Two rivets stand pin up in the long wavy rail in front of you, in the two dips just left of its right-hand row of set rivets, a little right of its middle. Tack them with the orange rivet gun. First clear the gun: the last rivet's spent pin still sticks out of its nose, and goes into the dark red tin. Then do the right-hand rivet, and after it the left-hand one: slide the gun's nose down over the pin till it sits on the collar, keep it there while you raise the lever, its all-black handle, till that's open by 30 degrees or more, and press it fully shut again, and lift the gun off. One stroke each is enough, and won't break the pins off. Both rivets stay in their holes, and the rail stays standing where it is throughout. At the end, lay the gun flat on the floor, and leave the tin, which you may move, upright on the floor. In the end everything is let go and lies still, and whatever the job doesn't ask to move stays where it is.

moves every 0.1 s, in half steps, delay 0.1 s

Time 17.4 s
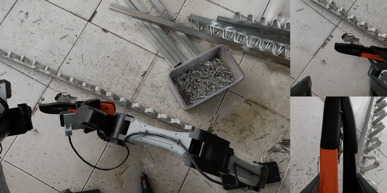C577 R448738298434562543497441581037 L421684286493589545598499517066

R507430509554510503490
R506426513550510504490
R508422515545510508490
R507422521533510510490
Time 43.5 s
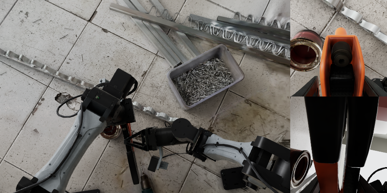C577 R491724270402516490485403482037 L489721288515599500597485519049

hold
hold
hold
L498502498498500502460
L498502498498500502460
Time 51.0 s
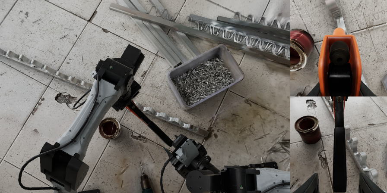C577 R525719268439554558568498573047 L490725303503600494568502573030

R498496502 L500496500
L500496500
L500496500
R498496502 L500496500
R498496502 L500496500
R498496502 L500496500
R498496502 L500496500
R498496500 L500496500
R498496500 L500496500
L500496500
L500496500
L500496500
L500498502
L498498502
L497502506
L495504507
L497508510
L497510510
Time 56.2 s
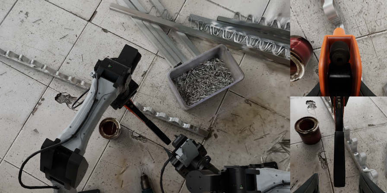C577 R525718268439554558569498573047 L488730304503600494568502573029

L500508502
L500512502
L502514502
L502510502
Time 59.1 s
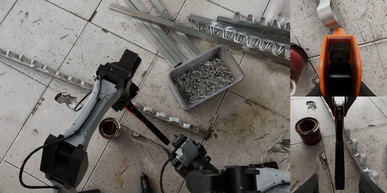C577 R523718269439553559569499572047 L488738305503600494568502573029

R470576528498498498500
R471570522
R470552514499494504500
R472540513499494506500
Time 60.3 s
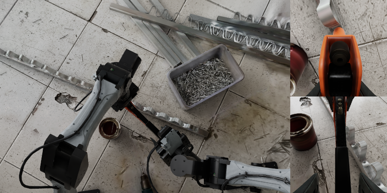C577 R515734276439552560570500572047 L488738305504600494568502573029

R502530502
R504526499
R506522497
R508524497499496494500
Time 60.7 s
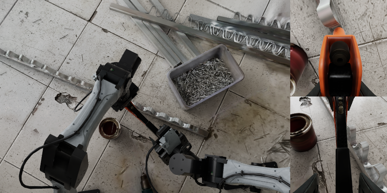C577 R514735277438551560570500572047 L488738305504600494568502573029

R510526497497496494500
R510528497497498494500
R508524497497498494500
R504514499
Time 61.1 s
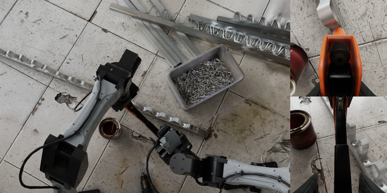C577 R515737277439553559569499572047 L488738305504600494568502573029

hold
hold
hold
R500500500502500500495
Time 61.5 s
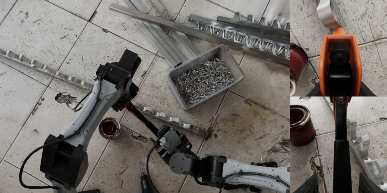C577 R515738277439554558569499573047 L488738305504600494568502573029

R500500500502500500495
R500498500500500500494
R500498500500500500494
R500498500500500500494
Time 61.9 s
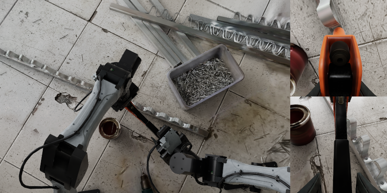C577 R515738277439554558569499573038 L488738305504600494568502573029

R500498500500500500494
R500498500500500500494
R500498500500500500494
R500498500500500500494
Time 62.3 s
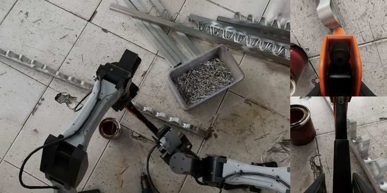C577 R515738277439554558569499573030 L488738305504600494568502573029

R500498500500500500494
R500498500500500500494
R500498500500500500494
R498498500500500500494
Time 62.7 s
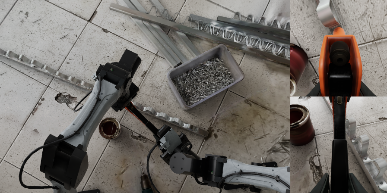C577 R515738277440554559569499572021 L488738304504600494569502572029

R498498498500500502494
R496498498500498502494
R496498498500498502495
R498498498500500502495
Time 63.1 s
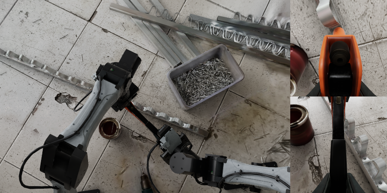C577 R515738277440554559569499572019 L488738304504600494569502572029

R496498498500498502507
hold
hold
hold
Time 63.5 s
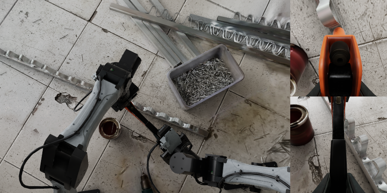C577 R515738277440554559569499572019 L488738304504600494569502572029

R498490498496500498500
R498482500493500493500
R498466500486500486500
R498452500479500479500
R496440501471500472500
R494432501468498470500
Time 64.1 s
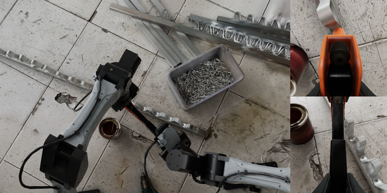C577 R515733277446565554569498572019 L487738305503600494569502573029

R492430503466498467500
R489434505466498467500
R487440506466498467500
R485446506468498470500
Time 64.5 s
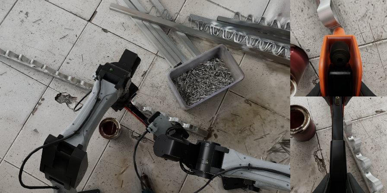C577 R513721279459581541569499572019 L487738305503600494569502573029

R485454506469498472500
R485460506473498474500
R488472502478498481500
R492482501484498486500
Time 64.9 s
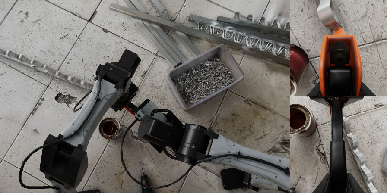C577 R511713282471591530569498572019 L487738305503600494569502573029

R496494498489500491500
R499498496493500495500
R499502494494500497500
R501502496
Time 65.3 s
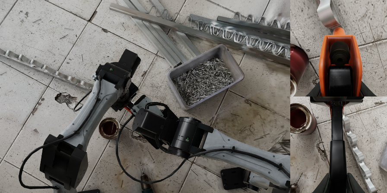C577 R510711283473592528569499572019 L487738305503600494569502573029

R501502494
R499502494
R499502494
R501504496
R501504494
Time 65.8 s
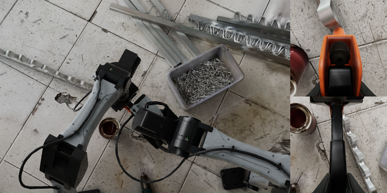C577 R510711283473592527569499572019 L487738305503600494569502573029

R501504496
R501504496
R501504496
R501504496
R501504496
R501504496
R501502496
R501502496
R501502496
R501502496
R501502496
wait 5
R503510494504500502500
R507516491507500507500
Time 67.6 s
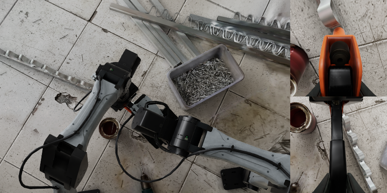C577 R511712283474593526570499572019 L487738305503600494569502573029

R512530487516500516500
R509528489525498525500
R507528491536498535500
R503526494541500540500
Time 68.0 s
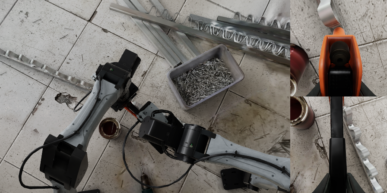C577 R514721279468590531570500572019 L488738304504600494569502573029

R500528500543500542500 L499500504
R495526505543502542500 L497500508
R493524509543502540500 L495500509
R493522509542502538500 L495500509
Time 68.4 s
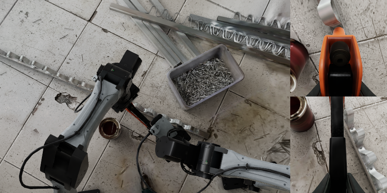C577 R517732276453577544569501572019 L489738303505600492568502573029

R491512511538502533500 L495500509
R490506513534502531500 L495500509
R490496513531502526500 L495500509
R490494513527502522500 L495500509
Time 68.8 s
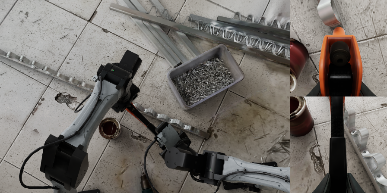C577 R516738276444564553569502572019 L488738303504600492568503573029

R492494513524502515500 L495500505
R494496513521502513500 L497500506
R498494512519502509500
R500492512517502506500
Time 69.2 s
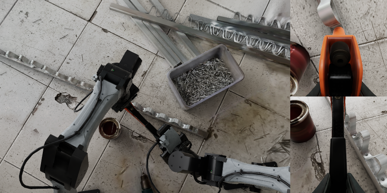C577 R515739276440557556569503572019 L488738304502600494569503573029

R503490510516502502500
R503490510514502500500
R503490508512502500526
R503490508512502500526
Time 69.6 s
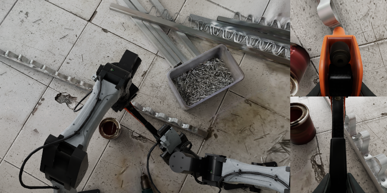C577 R515739276438555556568503573030 L487738304503600494569502573029

R504490513510504499516
R508490519510508501500 L505500493
R508490519508508503500 L505500493
R508494517504508502500 L503500492
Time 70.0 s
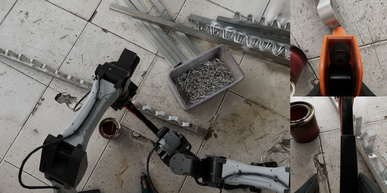C577 R515739276438554557567500574045 L487738305504600495568501574029

R507492511502506500500 L503500492
R505490505 L501500492
R508482499 L501498494
R509474495 L499496494
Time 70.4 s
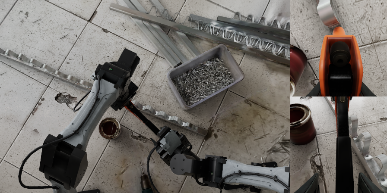C577 R515739276439553559568498573045 L487738305504600495568501574029

R509470493 L499494494
R507472495 L499492494
R505476491 L499490494
R503474490 L499488494
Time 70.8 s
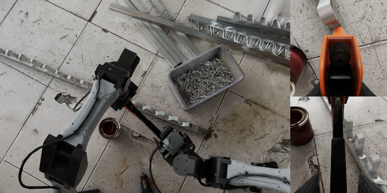C577 R517736276440553560569497572045 L487738305504600495568501574029

R501472490 L499488494
R501472490 L499488494
R499478492 L499490492
R499484494 L499492492
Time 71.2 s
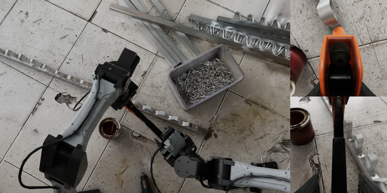C577 R518734275440553560569497573045 L487737306504600496568500574029

R497486496 L499492492
R494486497 L499492492
R494484497497500506500 L499494492
R494486497497500506500 L499498490
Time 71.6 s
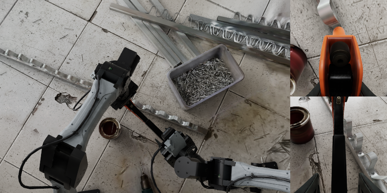C577 R518733275440553560569497572045 L487736306504600496568500574029

R496490498 L499498492
R496496498 L499498492
L499500494
L499500496
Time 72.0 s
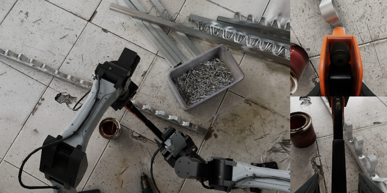C577 R518732275439552560570499572045 L487736305504600495568501573029

L499500496
L499500496
L499500496
R503492494 L500496500
R507484491 L500492502
R514470486 L500486502
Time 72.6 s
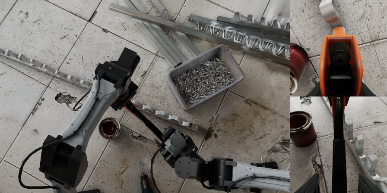C577 R518731274439553559569499573045 L487736305503600495568501573029

R520460484 L500482502
R524458485 L502480502
R528462487501506496500 L500478502
R517470496501506492500 L502474502
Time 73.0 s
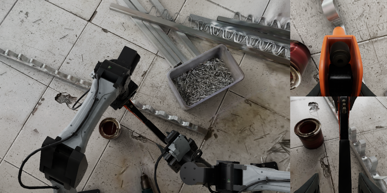C577 R519722270435551557567502574045 L487732305503600495568502573029

R505478505501506490500 L502470502
R490488515503506490500 L500464502
R479500520503506490500 L498462502
R473508525503506490500 L483472506496500498490
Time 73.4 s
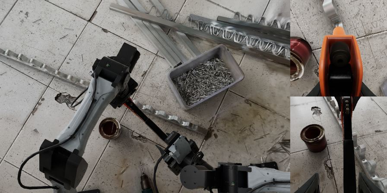C577 R517718270436552557567502574045 L488726306504600496568500573029

R469506524503504492500 L467484508494498497490
R479498521 L471500506494498497490
R482496518 L464506510494498497490
R486496514 L470506512497498496490
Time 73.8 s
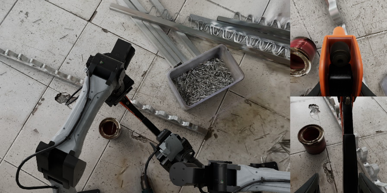C577 R514719272439554558568499573045 L484723306504600494568501573029

R484498516 L474506513497500494490
R486498514 L476506511497498494490
R488496513 L479508509497500494490
R493498511 L483508508
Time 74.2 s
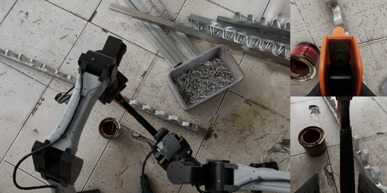C577 R512719272439554558568499573045 L480723308505600494568501573029

R495498509 L485508506
R497500510 L485510506
R497500510 L483510508
R497500510 L487510506
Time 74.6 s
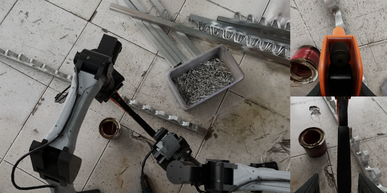C577 R512719273439554558568499573045 L478723309506600494569500573029

R497500506 L491510505
L496510501
L498510502
L498510502
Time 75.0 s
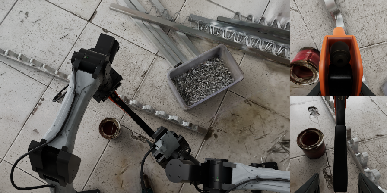C577 R511719274439553559568498573045 L477723309506600494569500573029

L498510502
L498510502
L500510500
L500508500
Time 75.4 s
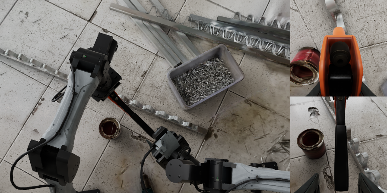C577 R511719274439553559568498573045 L476724309507599493568500573029

L502504500
hold
hold
hold
hold
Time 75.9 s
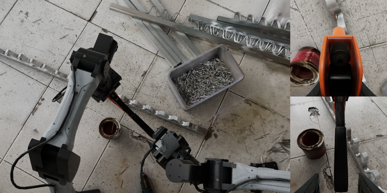C577 R511719274439553559568498573045 L476724309508599492568500573029

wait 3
L498502500
L498504502
L496506503
L493506505
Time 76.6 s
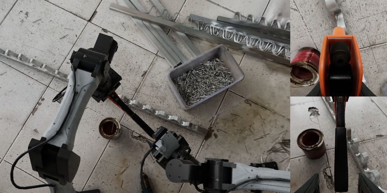C577 R511719274439553559568498573045 L476725309508599492568500573029

L491510507
L491510507
L491510507
L493508505
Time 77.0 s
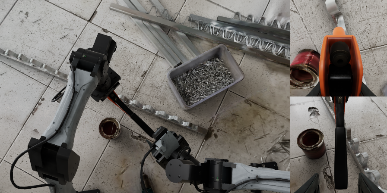C577 R511719274439553559568498573045 L475726310508599493568500574029

L496506503
L496502501
hold
hold
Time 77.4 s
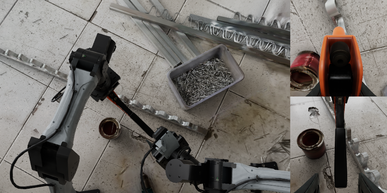C577 R511719274439553559568498573045 L475727310508599493568500573029

hold
L496502501
L496504501
L496506501
L496506501
L498504502
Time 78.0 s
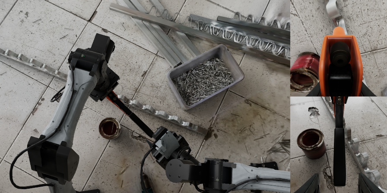C577 R511719274439553559568498573045 L474728310508599492568500573029

hold
hold
hold
hold
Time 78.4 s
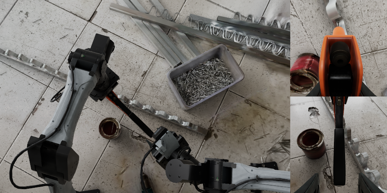C577 R511719274439553559568498573045 L474728310508599493568500573029

L500502500
L500504500
L500506500
L500506500
L500506502
L500504502
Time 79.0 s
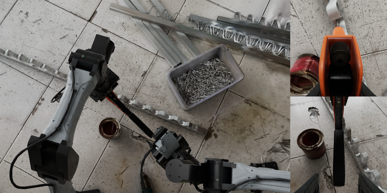C577 R511719274439553559568498573045 L474729310508599492568501573029

L500504502
L500504502
L500506500
L500508502
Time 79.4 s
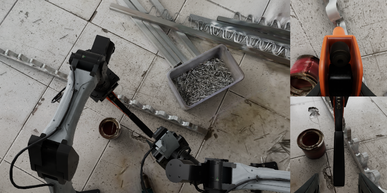C577 R511719274439553559568498573045 L474730310508599492568501573029

L500512502
L500512502
L500508502
L502508502
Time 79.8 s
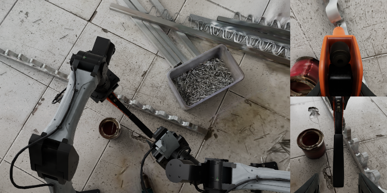C577 R511719274439553559568498573045 L474733310508599492568501573029

L500510502
L500510502
L500510502
L500510502
